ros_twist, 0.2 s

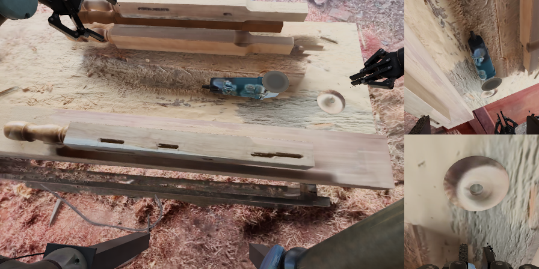R 658 -506 138, 1 58 -82, -100 2 0, 16. L 628 198 368, -1 -75 -66, 93 -26 27, 88. Camera 224 -72 750, 33 7 -94, 8 -100 -4

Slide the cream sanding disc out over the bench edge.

right_twist: {linear: {x: -0.009, y: -0.181, z: -0.047}, angular: {x: 0.50, y: 0.00, z: 0.00}}
right_gripper: {position: 0.016}
left_twist: {linear: {x: 0.000, y: 0.000, z: 0.000}, angular: {x: 0.00, y: 0.00, z: 0.00}}
left_gripper: {position: 0.088}
